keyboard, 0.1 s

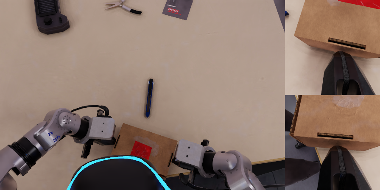R 87 775 154, -67 72 18, 26 0 97, 0. L -76 781 206, 66 74 -10, -14 -1 -99, 0. Camera 815, 0 92 40, 100 0 0

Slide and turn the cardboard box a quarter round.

R> a7 f2 w6 k1 q2 L> a8 q2
